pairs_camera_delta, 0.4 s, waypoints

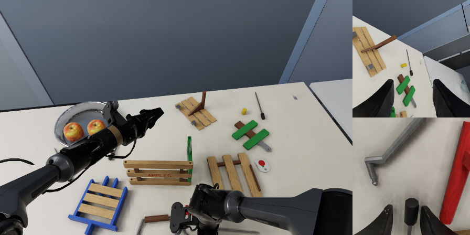R 94 329 681, 14 66 74, 9 -75 65, 27. L -64 -6 686, 63 -42 65, 50 -41 -76, 42. Camera 746, 0 -65 -76

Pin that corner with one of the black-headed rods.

R: position x=+1 y=-2 z=+2 rotation rx=+1.0 ry=+0.3 rz=-0.1 grip=-1 | L: position x=+0 y=+0 z=+0 rotation rx=-0.1 ry=+0.0 rz=+0.0
